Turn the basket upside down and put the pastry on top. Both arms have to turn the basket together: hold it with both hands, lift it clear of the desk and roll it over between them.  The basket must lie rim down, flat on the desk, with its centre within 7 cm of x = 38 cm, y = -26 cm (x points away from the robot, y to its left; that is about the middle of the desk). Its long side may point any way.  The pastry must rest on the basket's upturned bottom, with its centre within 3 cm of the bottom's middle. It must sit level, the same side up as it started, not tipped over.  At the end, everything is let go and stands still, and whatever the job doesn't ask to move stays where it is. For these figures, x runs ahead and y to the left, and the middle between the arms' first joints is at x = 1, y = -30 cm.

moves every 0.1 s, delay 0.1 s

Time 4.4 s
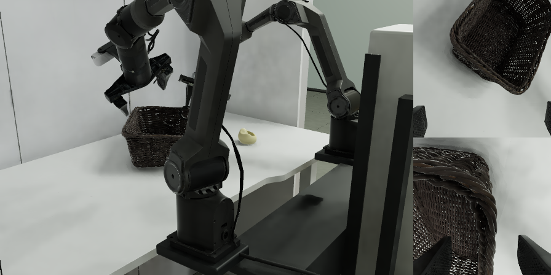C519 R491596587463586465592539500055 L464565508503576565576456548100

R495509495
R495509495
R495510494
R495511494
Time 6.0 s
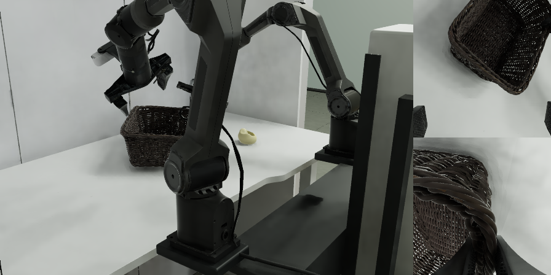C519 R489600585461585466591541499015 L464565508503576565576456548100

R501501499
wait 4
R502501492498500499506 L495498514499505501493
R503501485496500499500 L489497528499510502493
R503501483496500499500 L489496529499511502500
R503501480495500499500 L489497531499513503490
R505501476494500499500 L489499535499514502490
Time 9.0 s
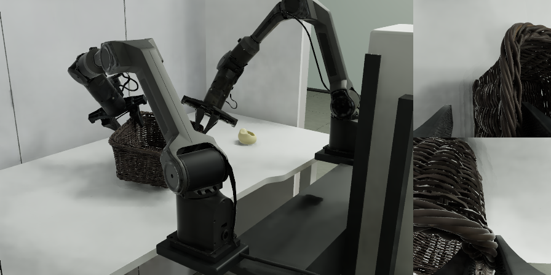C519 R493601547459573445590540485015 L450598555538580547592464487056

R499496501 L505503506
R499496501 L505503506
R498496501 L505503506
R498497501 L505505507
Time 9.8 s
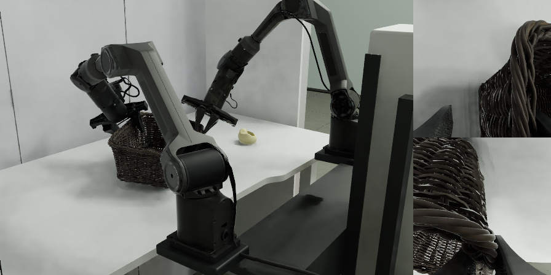C519 R493601548458573446590540484015 L451601556538579548592464486041

L504502503501500499460
L499502502501499499478
R501502500 L497499501500497498488
R503505500 L498495500500496497490
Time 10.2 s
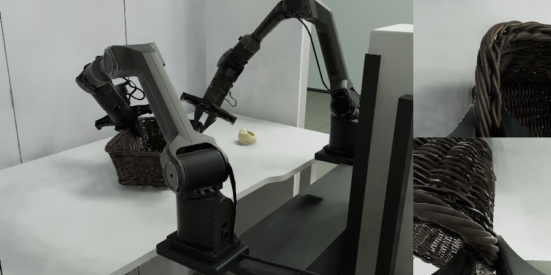C519 R492599548456572446589541482015 L453603557538580547593467482011

R503504499 L498495500500496497490
R503504499 L498496500500496497490
R503504499 L498496500500497498490
R503504499 L498496500500497498490
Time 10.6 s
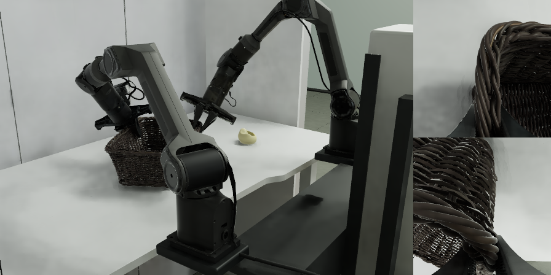C519 R492599548456572446589542483015 L453603557538580547593467482011

R503504499 L499496500500497498490
R503504499 L499497501
R503504499 L499497501
R503504499 L499497501
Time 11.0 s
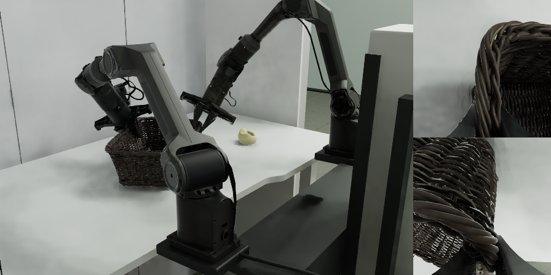C519 R492599548456572446589543484015 L453603557538579548593466483011

R503504499 L499497501
R503504499 L499497501
R503504498 L499497501
R503504498 L499498501
R503504498 L500498501
R503504498 L500498501
R503504498 L500498500
R503505498 L500498500
R503505497
R504505497
R504505498
R505490497503500497490 L501483500500501500508
R506475497506499496490 L502468499500502500500
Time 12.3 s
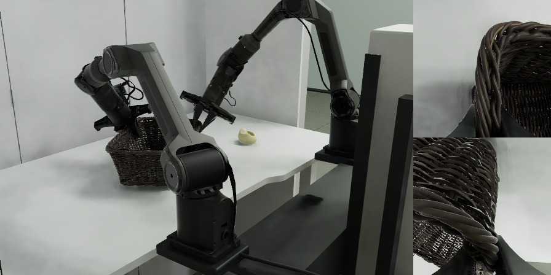C519 R492598549456572446589543484015 L453603557538579547592464486011

R510464495513497496490 L506455494501503500500
R513457493517496496490 L508447490503507505500
R519461489520492496490 L513450482504507507500
R525468487522488495490 L518456475503506508500
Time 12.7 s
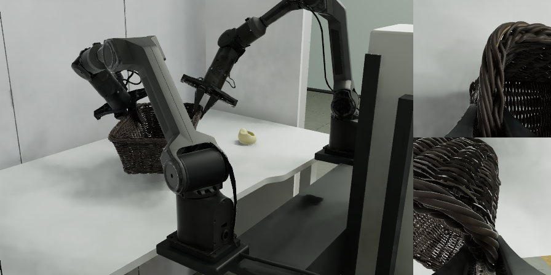C519 R494584548458580458590544494015 L455588554541578548590458491014

R528475486521486495490 L521464470502505508500
R528478487520485495490 L521467470503504509500
R525481490520484496490 L519470472503502510500
R523483492519484497490 L517472473503502510500
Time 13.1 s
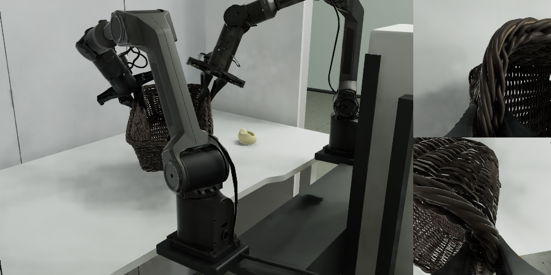C519 R499575544463588471589543516015 L459579544538579548591458497014

R517486496519484497490 L514474476503501511500
R513487499518483498490 L511476478503501512500
R507489503518483499490 L506478482503500512506
R503490506518483500490 L504479485503500512500
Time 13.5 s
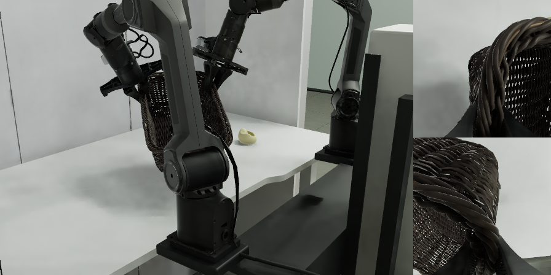C519 R501568543465592485581538544015 L463571533530581551592461509014

R499491508517483501490 L501481487502500513500
R496492508517483501490 L499482488502500514500
R492493509516483503490 L497484489501500515500
R489494509516483503490 L495486490500499515500
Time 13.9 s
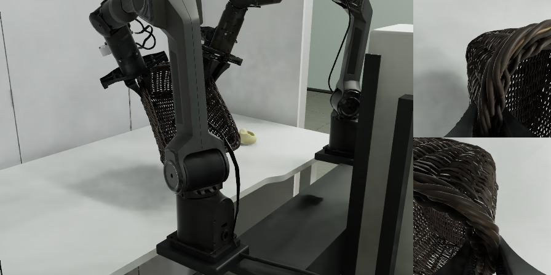C519 R499563546461592496569532565015 L463566528521583552591464520014

R484495510516483505490 L491488493500499516500
R480495511516483506490 L488488494499499517500
R477495512516483508490 L485489497499499518500
R475494512516483509490 L483489499499499518500
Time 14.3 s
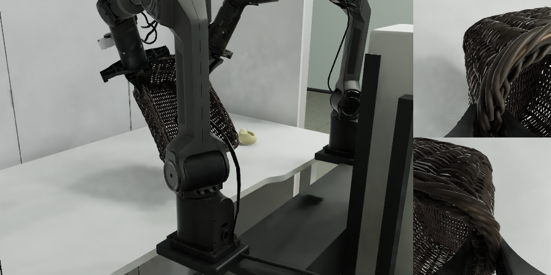C519 R493561550454589504553524581015 L462563523511586550589469533014

R472493512516484511490 L480488502504498521500
R471492513516484513490 L477487505509496524500
R471491514517486514490 L475484508513497527490
R471490514517487516490 L474482510515498529490
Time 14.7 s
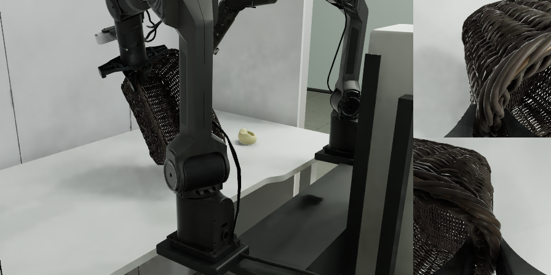C519 R485559553443582508539518590015 L458561522497585553587476543014

R472489514517489517490 L474481512515500531490
R474488514517490518490 L474479514516501532490
R478487513517490519490 L475477516516505532490
R481485512516489519490 L477475517516508532490
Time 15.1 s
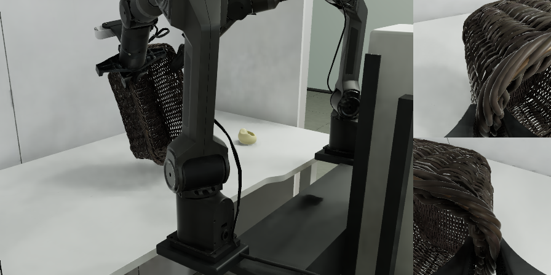C519 R476556556428568513526509596015 L452559523476573564586485549013

R486484511516488518490 L480473517515511533490
R490483511516486518490 L483469517514513535490
R494481510517490518490 L487465516514513537490
R497482510518493518490 L490463515514513540490
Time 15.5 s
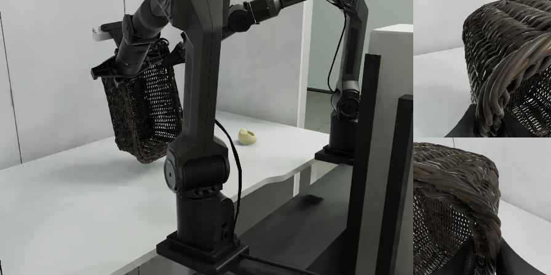C519 R470553558414550511512499599015 L447558525466558574586488549013

R498483506513497516490 L494463512514510541490
R502488509512505512490 L495466511509509536490
R503488510512510514490 L497464510508506537490
R504487510511514517490 L499463509509505538490
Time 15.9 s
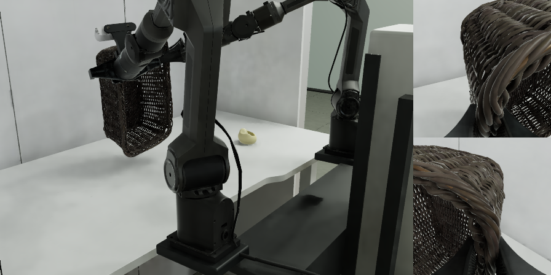C519 R469549559406533512509488599015 L445556527459542581588495547013

R504485510511515519490 L500463509512503539490
R503482512512512522490 L503462509514503540490
R501482515513510523490 L505463510514503540490
R501484516512508523490 L509467510513504540490
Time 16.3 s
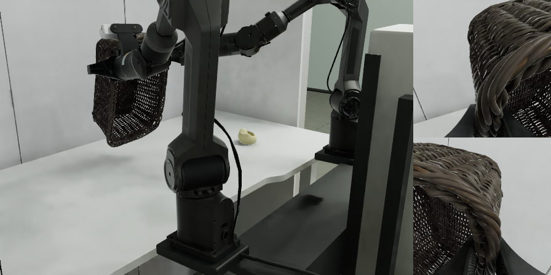C519 R469546557403509524521477595015 L442551527448517584585506552013

R502484516513507523490 L511468510512504540490
R503485517512506521490 L514471510511505538490
R504486517510506519490 L516473509509504536490
R504504517503505510490 L517492509502505527490
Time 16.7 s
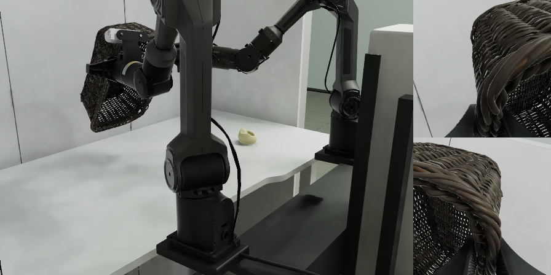C519 R469543557404489524526469591015 L441547527445496584583514554013

R503521517497505502490 L517510509496505519490
R503523517495505498490 L517513509494505516490
R503529518493506496490 L516518509492505513490
R503532518492506495490 L516520510491505512490
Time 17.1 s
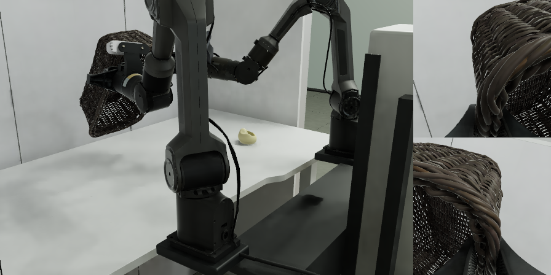C519 R469551556403489523526469591015 L441555527446496584583514554013

R503534518492506494490 L516522510490506512490
R503525518493506495490 L516514510492506513490
R503522518494506496490 L515510510493506514490
R503520518494507496490 L515508510493506514490
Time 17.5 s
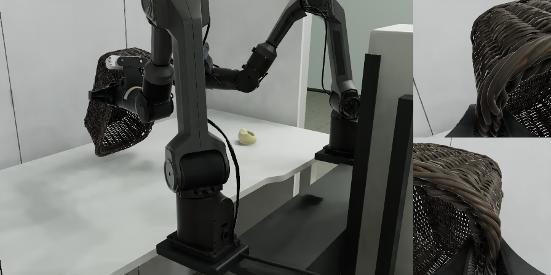C519 R469560556403496523524472593015 L441564527446505584584512554013

R503520518494507497490 L515507510493506515490
R503518518495507497490 L515505510494507515490
R503515518495507497490 L515502510494507515490
R503514518495507497490 L514501510494507515490
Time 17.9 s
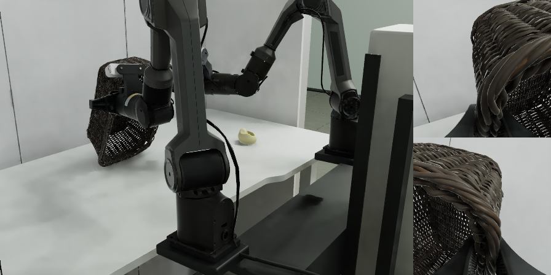C519 R469565556403500524523474594015 L441569527446509584584510553013

R503517518495507497490 L514504510493507515490
R503520518494507496490 L515506510493507514490
R503522518494507495490 L515509510492507513490
R503524518493506495490 L515511510492507512490
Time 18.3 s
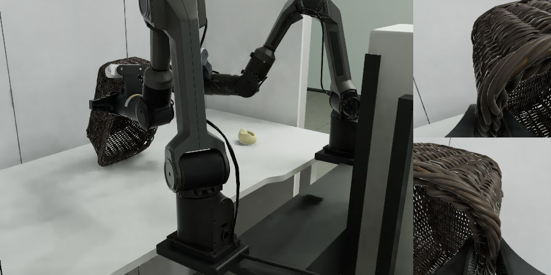C519 R469565556403500524523474594015 L441569527446508584584511554013

R503523518493506495490 L515510510492507512490
R503523518493507494490 L515510510491507512490
R503523518493507494490 L515510510491507512490
R503522518493506494490 L515510510491507512490
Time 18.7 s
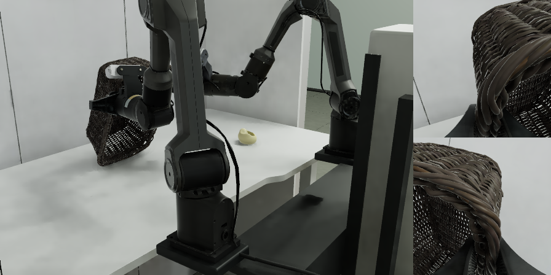C519 R469565556403499524523474594015 L441569527446507584584511554013

R503522518493506495490 L515510510491507512490
R503522518493507495490 L515510510491507512490
R503519516494506495490 L514509508491507511490
R503518515495506495490 L512509506491506510490
R503517514495505495490 L511508505492505509490
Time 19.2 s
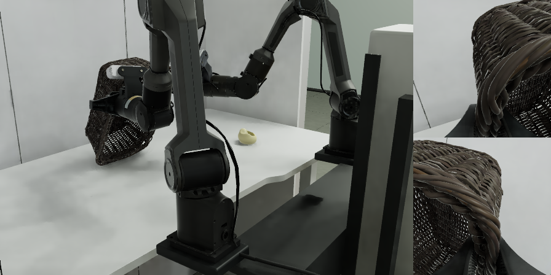C519 R469566558403500525525476594015 L441569528446505584584513553013

R503515513496504495490 L511508504492505508490
R503514512497504496490 L509508503493504507490
R502513511497504496490 L508507502494503505490
R502510509498503497490 L506506501495502503490
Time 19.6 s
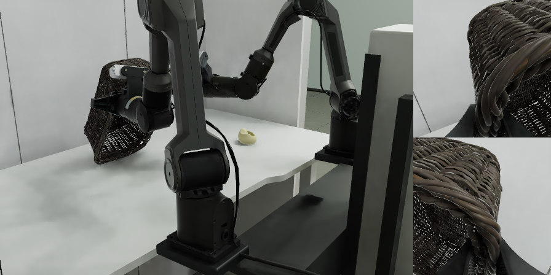C519 R469568559404502527526477594015 L443569529448505585584519551013

R501508507498502497490 L504505500497501501490
R501507506499502498490 L502504499
R501505504 L501503499
R500504504 L500502499
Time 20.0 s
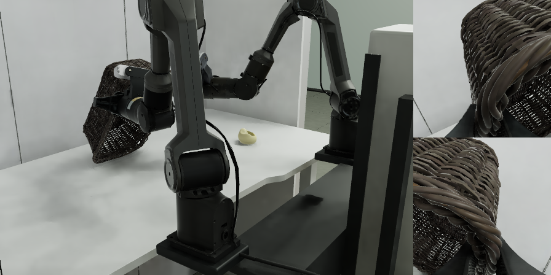C519 R470569560404504528526478594015 L444570529449506586584524548013

R500504504 L499502499
R500504503
R501504503
R500504504
R500504504
R500504503
R500504504
R500504504
R500503503
R507509498499501499508 L506506494499500497509
R514515493 L513511489498500496500
R513514494499501499533 L512509491499500496535
R507508494499501500533 L504502495500499498533
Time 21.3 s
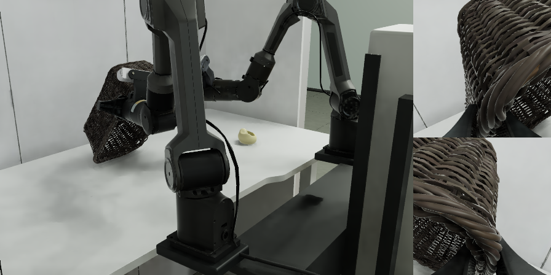C519 R472574560405508530527477594022 L448575527452512587586522545022

R499489493500499505519 L493489499504497503520
R494470490501498511500 L489479502506497507500
R493466489501497512500 L488477502507497508500
R493466489501497512500 L488476502507496508500
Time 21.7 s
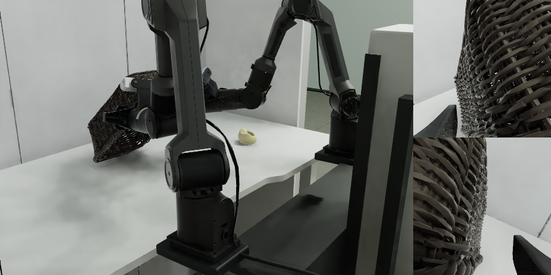C519 R475583561407517532528476593047 L451580525454519587588519543048

R493468491501497512500 L490478503506497507500
R502482487498499508500 L500493496502496502500
R513502482494501502500 L512510488498496496500
R514511485494502498500 L513513488497497495500
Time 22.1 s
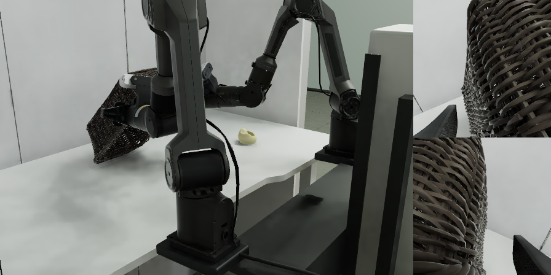C519 R475577557405510530528479594047 L450578524449516585586520547048

R519523488491504495500 L516520486497497491500
R520528489488505494500 L518525486498496488500
R520530489487505494500 L519527486498495487500
R521535489487506493500 L519531485497494486500
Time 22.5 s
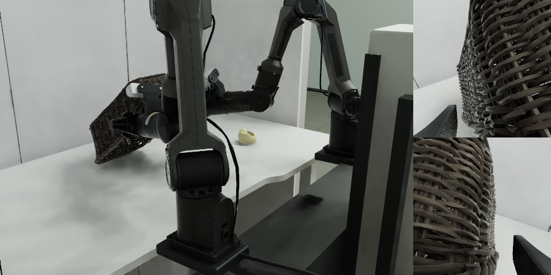C519 R480582553407516532530486594047 L454584520448523582585515550048

R522540488487507493500 L519534483497494485500
R522539488488506493500 L518534484497494486500
R522539489490507492500 L518535483495494488500
R523539489493507491500 L519535483494494491500
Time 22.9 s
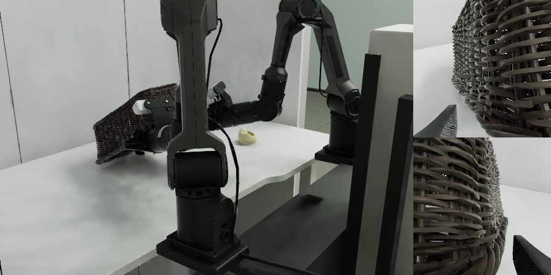C519 R486593548410527535536498593047 L461595516447535577583504555048

R522537489495507491500 L518533483494494493500
R521539491496506491500 L516533483494494494500
R519537493497506492500 L513531485494495495500
R517534494497505493500 L511528487495496495500
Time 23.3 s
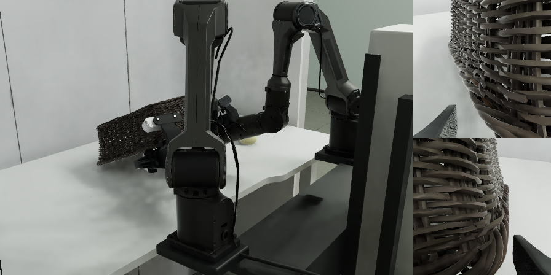C519 R492604544415536539541500591047 L466606511445544571580502560048

R513528495498504495500 L509523489496496496500
R510523496498503496500 L508518492497497497500
R508519497498503497500 L507515494498498497500
R506516498499502497500 L506513496499499497500
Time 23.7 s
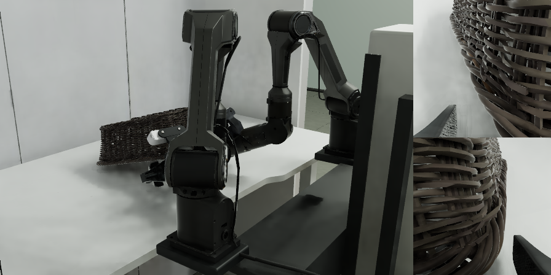C519 R496612542418541541544499590047 L469613507444549567578503563048

R506514499499502498500 L505511497
R505513499499502498500 L504509498499499498500
R505513499499502498500 L504508499
R505512499 L504508499
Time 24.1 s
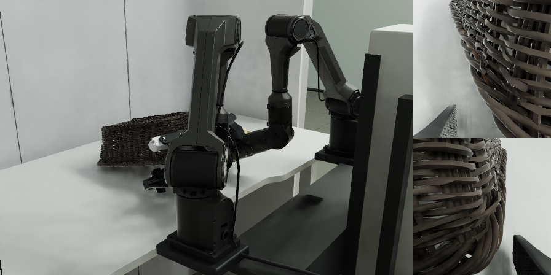C519 R497615541419543541545499589047 L470616506444551565577503564048

R505512499499501498500 L504508498
R504508500 L503505499
R503506501 L502502500
R503505501
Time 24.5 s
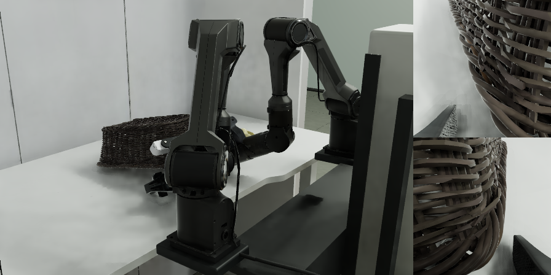C519 R498617540420544541546500589047 L471618505444552565577503564048

R502504501
R502504501
R502504501
R502504501
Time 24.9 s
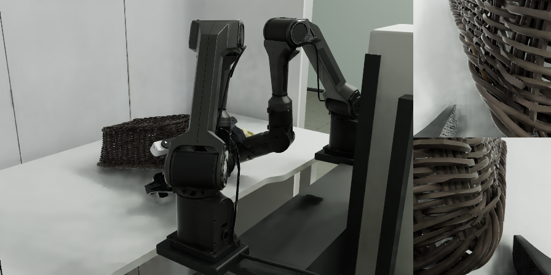C519 R498618540420544541546499589047 L471619505444552565577502564048

R502503501
R501502501
hold
hold
